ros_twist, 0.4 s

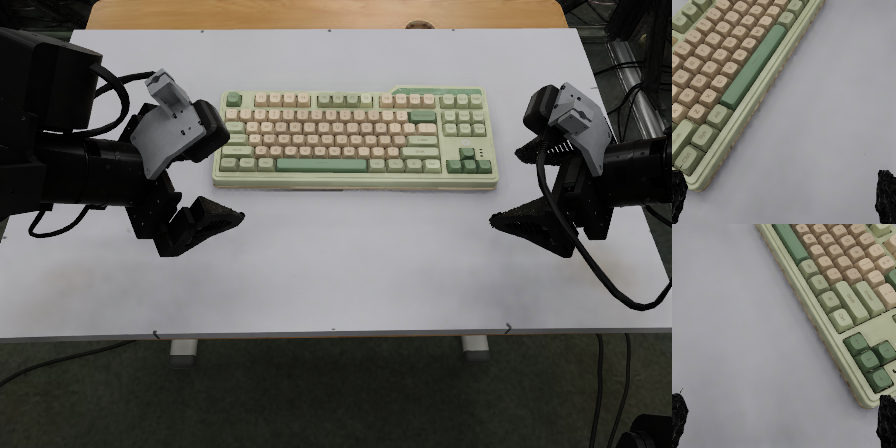R 282 -225 138, 33 66 -68, 89 -45 -1, 93. L 291 89 134, 34 -66 -67, -90 -44 -2, 93. Camera -15 -25 589, 49 -2 -87, -2 -100 2

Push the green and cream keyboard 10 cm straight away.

right_twist: {linear: {x: 0.000, y: 0.000, z: 0.000}, angular: {x: 0.00, y: 0.00, z: 0.00}}
right_gripper: {position: 0.094}
left_twist: {linear: {x: 0.001, y: 0.001, z: 0.001}, angular: {x: 0.00, y: 0.00, z: 0.00}}
left_gripper: {position: 0.094}
